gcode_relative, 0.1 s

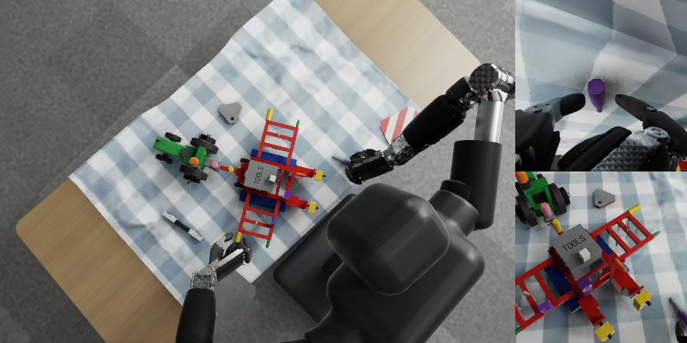R 196 -178 16, 53 18 -83, -34 94 -1, 29, tips 17 23 145, -1 78 139, -2 40 81, -17 39 79, -33 39 78. L 274 206 59, 34 -56 -76, -86 -51 0, 29, tips 6 25 146, 20 79 137, 14 40 79, 28 40 75, 44 41 72. Camera 292 112 1104, 7 -7 -99, -70 -72 0

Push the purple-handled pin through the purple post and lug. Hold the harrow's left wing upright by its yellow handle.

T1 G91 G1 X0.3 Y0.2 Z-2.0 A0.0 B0.0 C0.0 S25.4
T2 G91 G1 X-0.3 Y0.2 Z-0.3 A0.0 B0.0 C0.0 S26.7
